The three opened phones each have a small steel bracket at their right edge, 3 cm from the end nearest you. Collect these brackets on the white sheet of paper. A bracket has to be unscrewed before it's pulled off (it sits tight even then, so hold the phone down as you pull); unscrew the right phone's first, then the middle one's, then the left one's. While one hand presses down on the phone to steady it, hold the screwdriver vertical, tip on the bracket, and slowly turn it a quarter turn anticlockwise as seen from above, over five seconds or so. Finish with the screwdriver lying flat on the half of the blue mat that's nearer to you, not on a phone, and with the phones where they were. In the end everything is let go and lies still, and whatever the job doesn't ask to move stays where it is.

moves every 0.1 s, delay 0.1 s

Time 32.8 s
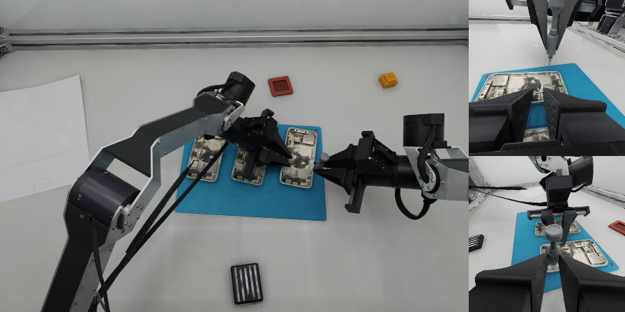C565 R540641308425561526537506593016 L528654316582553478473502404018

R488483505493510490490 L465478507502495497500
R488486504494511490490 L467481505502496497500
R488487504494512490490 L467483505502496496500
R487488504495512490490 L466483506502496496500
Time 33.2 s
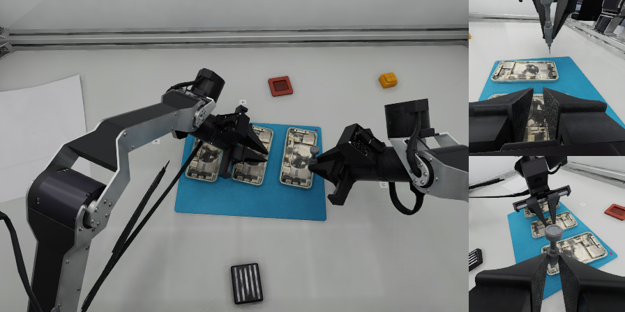C565 R536639308440575528554512583016 L514653317583554484480502402018

R486488504497513490490 L466484505502495496500
R485489504499514491490 L468487505502495496500
R484489504500515492490 L469491505503495496500
R485490504502515492490 L482489505503497496500
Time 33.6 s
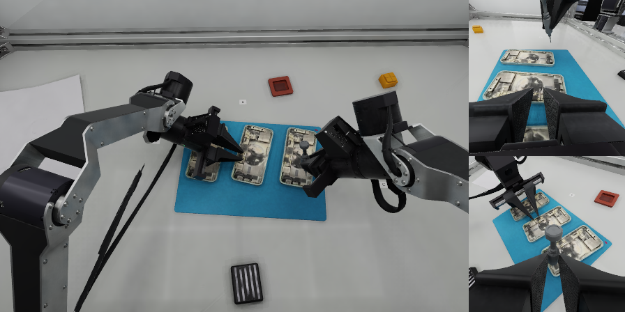C565 R532638309458584534573509568016 L500654318584554489486502401018

R484490503503515493490 L494485504503499496500
R484492502504516494490 L503481504503501496500
R484493503506516495490 L503481505504501496500
R485494503507516497490 L503482505504500496500
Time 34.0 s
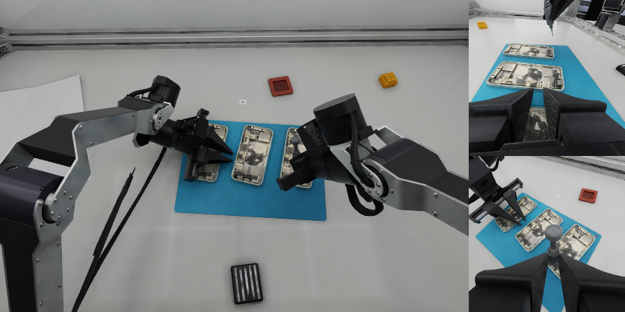C565 R528636311476586546588499547016 L498655318584554490488501401018

R485495502508516498490 L503482505503500496500
R485495503510516499490 L502486504502500497500
R483495504512515500490 L501494502
R484496504512514501490 L500497501
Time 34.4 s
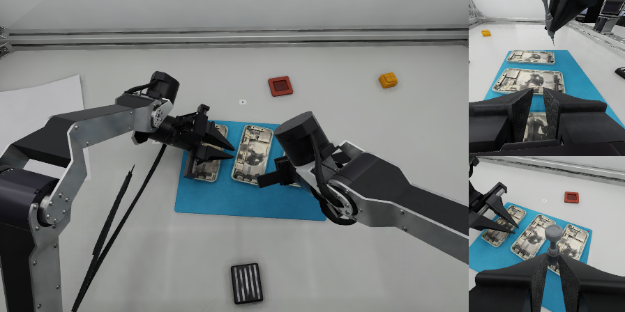C565 R524636311492581558597493523016 L499652319585551491488504401018

R484497503512514502490 L500497501
R485498503513514504490 L500498501
R485498503514514504490
R487500502514513505490
